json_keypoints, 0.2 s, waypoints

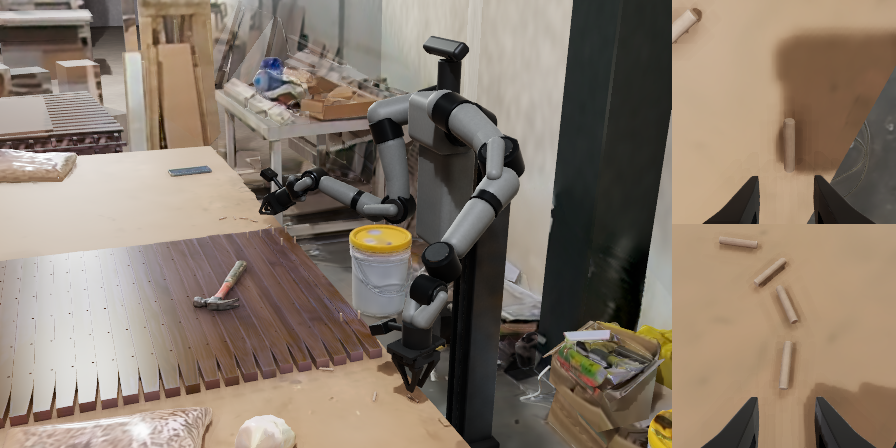R 361 -502 48, 50 -65 -57, -79 -61 1, 24. L 339 581 40, 0 0 -100, -92 -38 0, 23. Camera 902 1708 826, -31 -89 -34, -94 34 0
{"right": {"points": [301.3, -423.3, 116.1, 378.3, -488.4, 47.4, 343.7, -515.1, 47.9]}, "left": {"points": [339.1, 581.0, 159.5, 319.1, 573.0, 39.5, 359.3, 589.6, 39.5]}}

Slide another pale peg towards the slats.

{"right": {"points": [300.5, -424.1, 116.2, 378.1, -488.1, 47.1, 343.2, -515.7, 47.8]}, "left": {"points": [338.8, 579.1, 134.1, 318.0, 571.3, 14.1, 359.3, 587.9, 14.2]}}
